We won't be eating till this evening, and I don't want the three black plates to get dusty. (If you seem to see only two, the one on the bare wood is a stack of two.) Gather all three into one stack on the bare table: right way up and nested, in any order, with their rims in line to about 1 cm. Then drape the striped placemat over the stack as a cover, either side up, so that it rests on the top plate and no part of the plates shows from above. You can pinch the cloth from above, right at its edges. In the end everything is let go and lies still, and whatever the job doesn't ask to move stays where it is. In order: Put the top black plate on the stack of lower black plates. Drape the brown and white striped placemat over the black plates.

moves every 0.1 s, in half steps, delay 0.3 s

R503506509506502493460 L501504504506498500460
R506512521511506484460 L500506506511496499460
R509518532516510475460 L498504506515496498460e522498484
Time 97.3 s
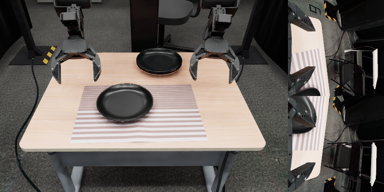C541 R446619393511558419401499486108e435554527 L554620395486558420401498515108e567555527

R511524541521512471460e479496508 L498506508519494499460e528498475
R510524543522512469460e471494506 L500506508520496496462
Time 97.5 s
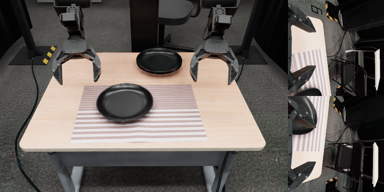C541 R446620395513560421401505488090e436554527 L554621397488562422401498514088e567555527

R504522541521510473460 L495506509520496498471
R508524544523512471472 L496506507521494500484
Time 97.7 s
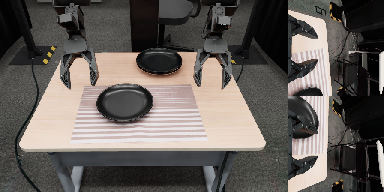C541 R448622398515563424401514492068e436554528 L554623398489566426401497512068e568555525

R508524542524512470485e489498501 L498506508521494500494e508500461
R507522540522514469494e479496500 L501504504520494498500e513498458
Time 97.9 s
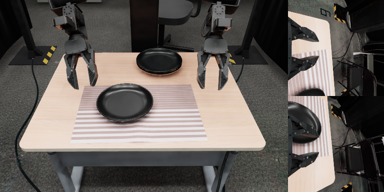C541 R449624402520567429403525497044e433554528 L555624399492572431401498510045e570555523

R500528542523512473500 L504508507520496496500
R506528543523512471500 L497510510521494498500
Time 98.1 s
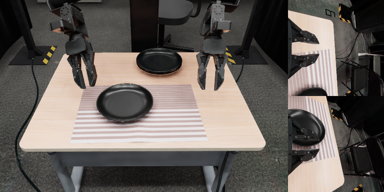C541 R452627408527571435408539505025e433553529 L553625401493578438400496506035e569555518

R509526540521512471500 L498510508521492500500
R502514520512508483500e475496499 L499504502513496500500e507496469
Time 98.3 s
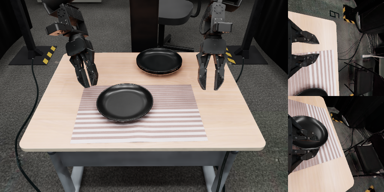C541 R452630412531573440413547512023e432553529 L554627402496583444400498505034e569555514

R501512517511508484500e463494499 L501504502511496499500e516494474
R501516525513506485500 L508508507511496497500
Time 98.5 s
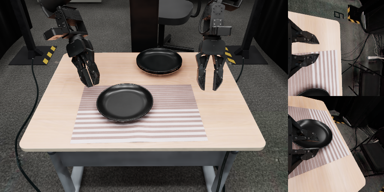C541 R454633417537574444419555520023e432553528 L554628404497587451400498502034e568555511

R505520531513504485500 L499506504511498499500
R501512519510504488500 L499504502508498500500
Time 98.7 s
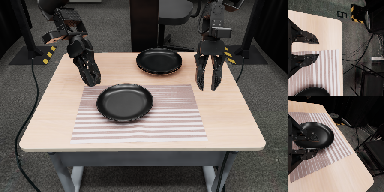C541 R454633417540574445423559524023e430553528 L554628404498589454400499501034e568555508

R502508513507504490500e473494498 L499502502508498500500
R502506509507506492500e467492498 L501504504508496500500e518494482
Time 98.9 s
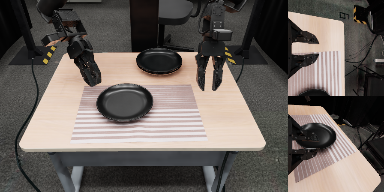C541 R455635421543574448426562528023e429553528 L554629405499591458400499500034e568554506

R499514516508502494500 L499502502506496500500e524492482
R505514518509502492500 L510506503507498498500
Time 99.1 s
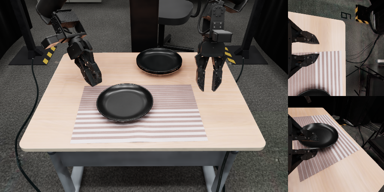C541 R456635422545573449430565531023e427552528 L554630406500592460400499500034e568554504

R504510514507504492500 L499504502506500500500
R500504506504504493500e478494497 L499502502
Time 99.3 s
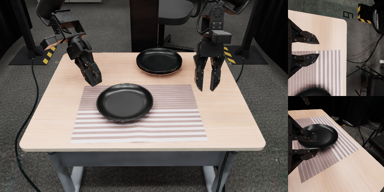C541 R456636423546574451432565533023e425552527 L554630406500593463400499498034e569554502

R501502504e477494499
R494506507 Le514496496
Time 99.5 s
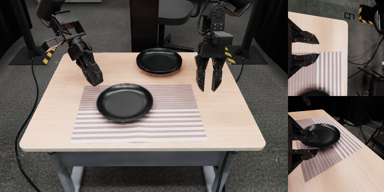C541 R456637425548574452434566536023e424552527 L554630406500594465400499498034e570553501

R501504504 Le514496496
L506502500
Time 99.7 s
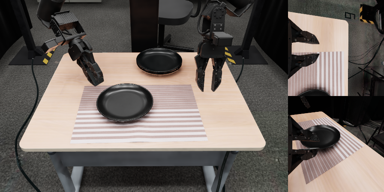C541 R456637425549573452436567537023e423551527 L554630406500594465400499498034e570553500

hold
L496500501
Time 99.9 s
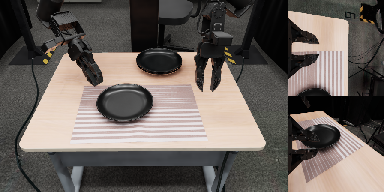C541 R456637425549573452436567537023e422551527 L554630406500594465400499497034e570553500

L496500501
hold
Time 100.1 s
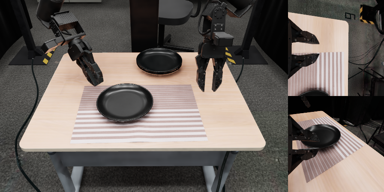C541 R456637425549573452436567537023e422551527 L555630406500594465400500498034e571553500

hold
hold
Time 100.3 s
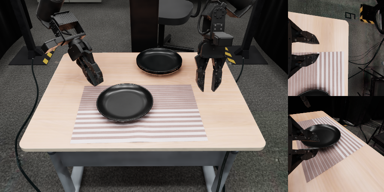C541 R456638425549573452436567537023e422551527 L554630406500594465400499498034e571553500

hold
hold
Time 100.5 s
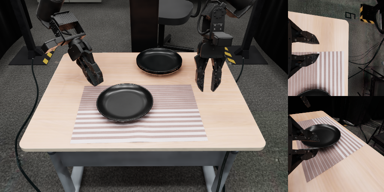C541 R456638425549573452436567537023e422551527 L554630406500594465400499498034e571553500

hold
R503508497
R509518492
R517522486
R521520485e494500477
